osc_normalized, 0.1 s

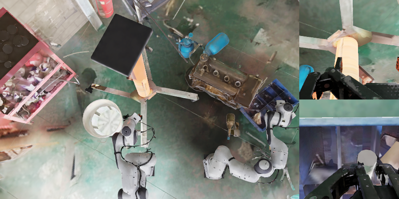R 403 -793 148, 0 0 -100, -65 76 0, 22. L 349 363 404, 48 1 -88, -1 100 1, 87. Camera 1 7 2567, 21 10 -97, 2 -99 -10

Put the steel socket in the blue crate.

[0.009, -0.015, -0.079, -0.001, 0.007, -0.001, 1.00, 0.000, 0.000, 0.000, 0.000, 0.000, 0.000, -1.00]
